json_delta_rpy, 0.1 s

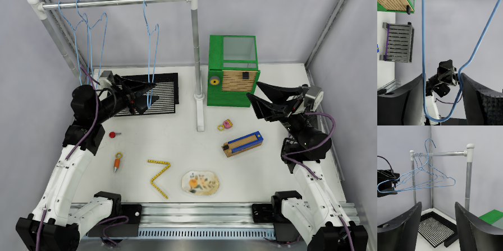R 252 -178 431, 53 64 56, 78 -63 -1, 45. L 283 123 397, 67 -73 -8, 9 -2 100, 51. Camera -174 -13 980, 50 4 -87, 0 -100 -4

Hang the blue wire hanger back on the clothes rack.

{"left": {"position": {"x": 0.5, "y": 0.4, "z": -0.1}, "grip": 0.12}}
